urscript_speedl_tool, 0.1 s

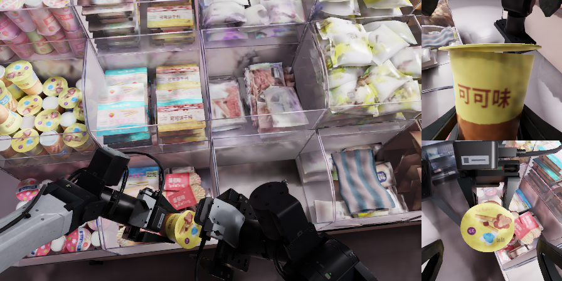R -3 571 91, -76 61 21, 28 1 96, 97. L -71 643 109, 86 45 -24, -26 -1 -96, 53. Camera 945, 1 90 44, 100 -1 0

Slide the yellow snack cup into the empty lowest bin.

speedl(in_tool([0.000, 0.000, 0.000, 0.00, 0.00, 0.00]), a=5) # right
rq_move(0) # right
speedl(in_tool([-0.004, 0.002, -0.001, 0.00, 0.00, 0.00]), a=5) # left
rq_move(221) # left
